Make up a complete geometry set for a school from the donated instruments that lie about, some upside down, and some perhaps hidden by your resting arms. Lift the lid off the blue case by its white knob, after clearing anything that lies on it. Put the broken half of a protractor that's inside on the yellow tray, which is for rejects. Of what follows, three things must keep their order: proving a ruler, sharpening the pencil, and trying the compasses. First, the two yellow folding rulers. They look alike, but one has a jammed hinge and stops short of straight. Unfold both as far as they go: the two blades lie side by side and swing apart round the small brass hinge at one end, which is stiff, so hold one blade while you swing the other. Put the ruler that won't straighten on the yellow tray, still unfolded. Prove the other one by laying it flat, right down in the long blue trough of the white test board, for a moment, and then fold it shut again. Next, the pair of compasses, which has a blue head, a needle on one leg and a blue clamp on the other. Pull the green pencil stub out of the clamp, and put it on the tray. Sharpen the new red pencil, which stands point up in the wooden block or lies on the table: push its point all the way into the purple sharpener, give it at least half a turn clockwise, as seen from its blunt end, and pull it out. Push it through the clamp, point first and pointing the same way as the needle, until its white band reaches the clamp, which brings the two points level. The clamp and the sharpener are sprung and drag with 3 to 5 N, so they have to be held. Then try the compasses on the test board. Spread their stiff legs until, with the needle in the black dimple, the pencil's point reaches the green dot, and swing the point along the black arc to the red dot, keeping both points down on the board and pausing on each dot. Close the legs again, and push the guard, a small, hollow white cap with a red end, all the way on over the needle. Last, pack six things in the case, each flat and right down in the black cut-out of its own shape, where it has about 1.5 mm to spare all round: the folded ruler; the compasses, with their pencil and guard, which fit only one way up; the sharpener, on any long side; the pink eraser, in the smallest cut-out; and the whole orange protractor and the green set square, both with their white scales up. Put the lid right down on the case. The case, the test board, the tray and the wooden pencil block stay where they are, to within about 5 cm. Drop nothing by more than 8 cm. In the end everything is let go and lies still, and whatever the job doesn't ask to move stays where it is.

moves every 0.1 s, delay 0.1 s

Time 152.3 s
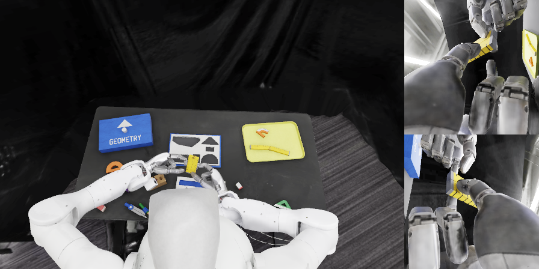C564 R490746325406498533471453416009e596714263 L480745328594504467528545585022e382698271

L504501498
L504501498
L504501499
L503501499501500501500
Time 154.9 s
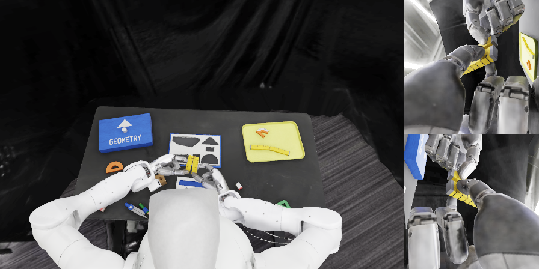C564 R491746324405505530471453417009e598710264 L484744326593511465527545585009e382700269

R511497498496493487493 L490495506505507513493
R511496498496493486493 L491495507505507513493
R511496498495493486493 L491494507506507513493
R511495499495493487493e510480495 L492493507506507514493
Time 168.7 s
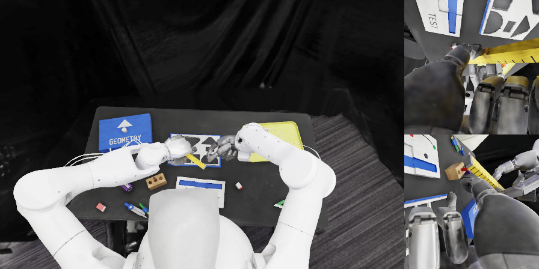C564 R508750339429534438507416446020e573664296 L485738338521597516560475576017e390664284

R504512501504506504500
R504510501504506503500
R503509501503505503500
R503508501503505503500
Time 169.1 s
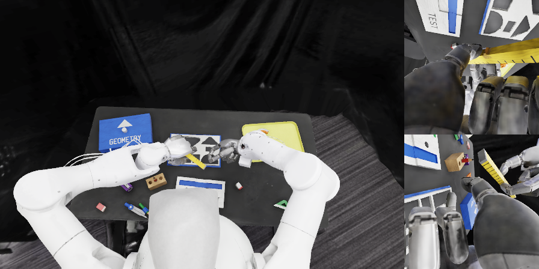C564 R509754339422533447507420441020e577667295 L485738338521597516560475576017e390664284

R503508501503504502500
R502507501503504502500
R502506500503504502500
R502506500502503502500
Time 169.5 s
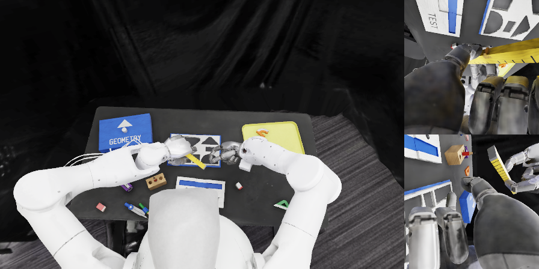C564 R510758340418532454505423437020e579670294 L485738338521597516560475576017e390664284

R502505500501502501500
R502504501502502501500
R501504501502502502500
R501504500501502501500
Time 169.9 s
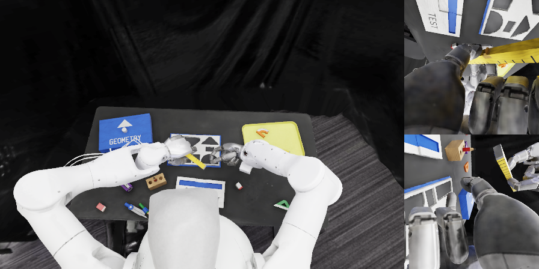C564 R511760340415531458505425434020e581672294 L485738338521597516560475576017e390664284

R501504500501502501500
R501503500501502501500
R501503501502502501500
R501503501
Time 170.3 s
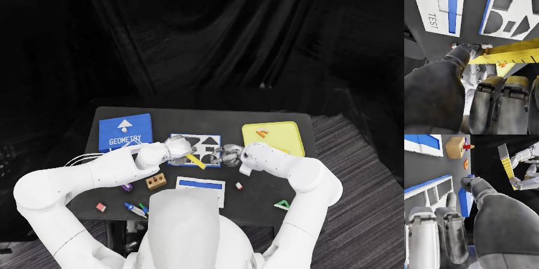C564 R511761340413531461504426433020e581673293 L485738338521597516560475576017e390664284

R501504500501501501500
R501503500501502501500e506507496
R502503500501502501500e507507495
R502504500501502501500
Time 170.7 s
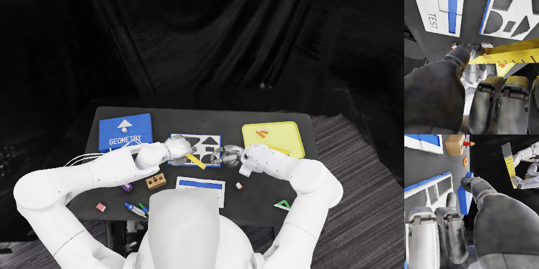C564 R511762341412530463504427432020e583675292 L485738338521597516560475576017e390664284

R501503500501502501500
R501503500501501501500
R501503501501501501500
hold
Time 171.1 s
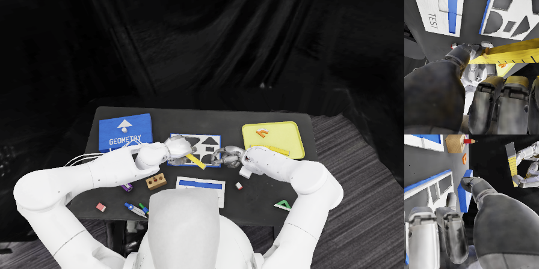C564 R512764341411529466503428430020e584677292 L485738338521597516560475576017e391664284

hold
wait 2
L504505497499499499500e503501502
L514518491495495495500e509507509
L524535484489491490500e518515516
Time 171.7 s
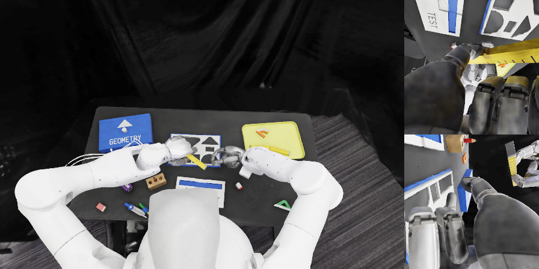C564 R512764341410529466503428430020e584677292 L487740338523596514557475578017e392665285

L528548477486486489500e525521520
L526556472484482490500e529526520
L520558469483480492500e530528518
L513554469484480495500e529527514
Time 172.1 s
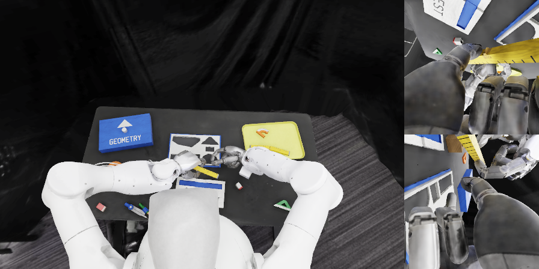C564 R512764341410529466503428430020e584677292 L498761328537593502533486593017e402674293

L507544473487483498500e523523509
L503527483493490500500e514515505
L501510493498497500500e505505502
hold
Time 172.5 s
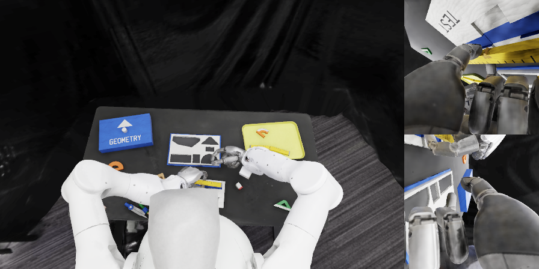C564 R512764341410529466503428430021e584677292 L501776319540592495513499599017e410683297

hold
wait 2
L500502500
L500505500500499499500
L500506499
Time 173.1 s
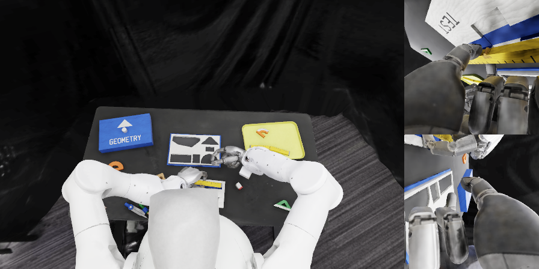C564 R512764341410529466503428430021e584677292 L501777319540591496512499599017e411683297

L500505499e509497504
L500503500e511494504
L501502500501500500500
L500503500
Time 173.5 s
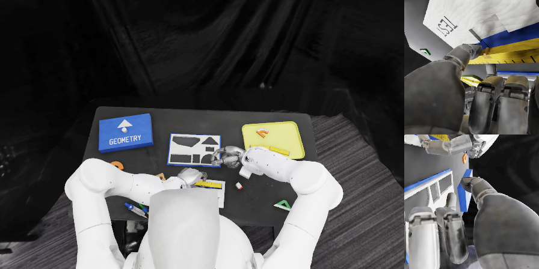C564 R512764341410529466503428430021e584677292 L501779318541591496512499599017e413683298

L500504500501499500500
L500504500
L500504499
L500503500e508497503
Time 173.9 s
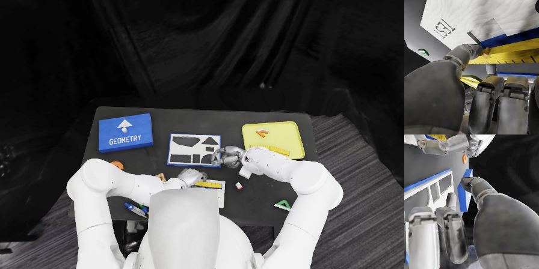C564 R512764341410529466503428430021e584677292 L501781318541591497511498599017e414683298

L499503500501500500500e508496503
L500502500
L500503500
L500503500
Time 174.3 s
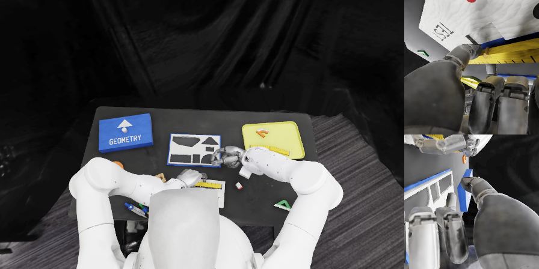C564 R512764341410529466503428430021e584677292 L501782318541591498511497599017e416683299

L500503500
L500504500
L500503500
hold
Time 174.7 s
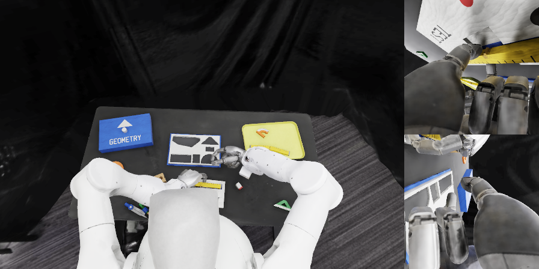C564 R512764341410529466503428430021e584677292 L501783318541591498511497599017e417684299

hold
hold
hold
L500500500500500499514
L500500500500500499510
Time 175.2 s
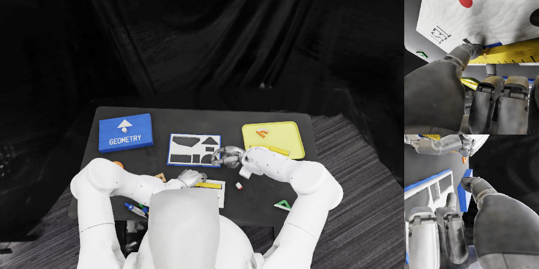C564 R512764341410529466503428430021e584677292 L501783318541591498511497599019e417684299

hold
hold
hold
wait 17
L500500500500500500485
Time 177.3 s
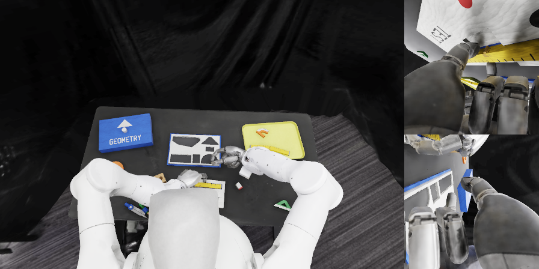C564 R512764341410529466503428430021e584677292 L501783318542591498511497599024e416684299

L500500500500500500485
L500500500500500501494
L500501499500500501494
L500501499500500500495
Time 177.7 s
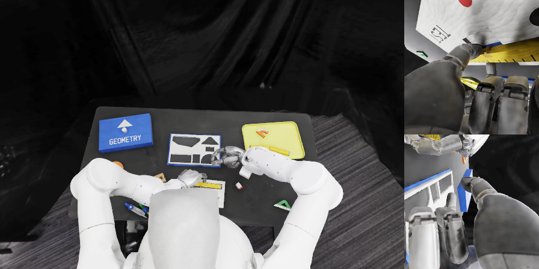C564 R512764341410529466503428430021e584677292 L501783319542591498511497599018e416684299

L500500500500500500504
hold
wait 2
R503499495496497498505 L500495499
R506497490491493496505 L500491500
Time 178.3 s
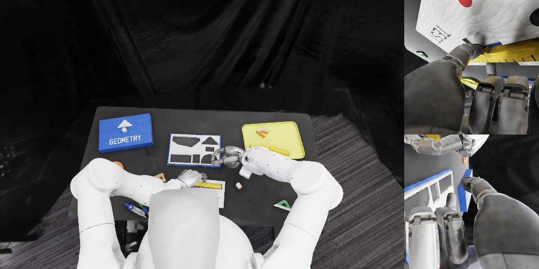C564 R512764340411529465503427431022e584677292 L501783318541591498511497599017e416684299

R505497492493494497500 L500492501
R503498495495497498500 L500490502501501500500
R503499495496497498500 L500487503501502500500
R503499496496497498500 L500486503501503500500
